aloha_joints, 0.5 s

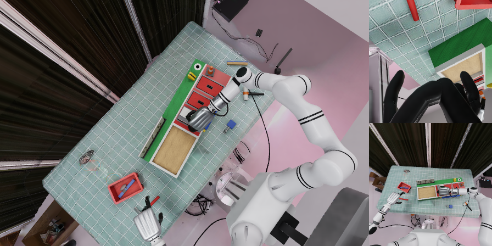R joints 65 -78 -8 -53 -134 66 3, 435 -128 112, 17 2 -98, -17 98 -1, 63, tips -27 82 133, -44 133 153, -31 77 82, -45 76 74, -65 69 67. L joints -11 -59 -9 -111 91 58 18, 323 277 164, 8 -60 -80, 92 -27 29, 83, tips 26 79 135, 43 149 147, 39 79 96, 49 70 65, 58 73 48. Camera 351 26 1123, 10 -11 -99, -77 -63 -1
[-0.187, -1.036, -0.162, -1.941, 1.593, 1.015, 0.314, 0.83, 0.026, 0.079, 0.135, 0.043, 0.149, 0.147, 0.039, 0.079, 0.096, 0.049, 0.070, 0.065, 0.058, 0.073, 0.048, 1.130, -1.367, -0.148, -0.920, -2.338, 1.144, 0.053, 0.61, -0.027, 0.082, 0.133, -0.044, 0.133, 0.153, -0.031, 0.077, 0.082, -0.045, 0.076, 0.074, -0.065, 0.069, 0.067]

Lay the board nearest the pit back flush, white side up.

[-0.187, -1.036, -0.162, -1.941, 1.593, 1.015, 0.314, 0.89, 0.026, 0.079, 0.134, 0.043, 0.148, 0.147, 0.039, 0.079, 0.096, 0.049, 0.070, 0.065, 0.058, 0.073, 0.048, 1.114, -1.408, -0.151, -0.874, -2.338, 1.155, 0.046, 0.16, -0.027, 0.081, 0.133, -0.044, 0.132, 0.153, -0.031, 0.077, 0.082, -0.045, 0.076, 0.074, -0.065, 0.069, 0.067]
